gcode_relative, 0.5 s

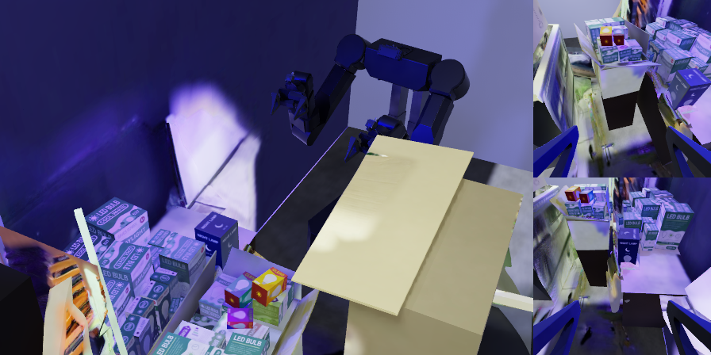R 574 -197 372, 89 23 -39, 25 -97 0, 84. L 701 197 391, 92 -4 -39, -4 -100 0, 85. Base. Camera 2102 996 1427, -63 -53 -56, -64 77 0

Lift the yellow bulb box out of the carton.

T1 G91 G1 X0.0 Y0.0 Z0.0 A0.0 B0.0 C0.0 S85.5
T2 G91 G1 X0.0 Y0.0 Z0.0 A0.0 B0.0 C0.0 S84.6
M100 (base) 25.3 -1.1 0.3
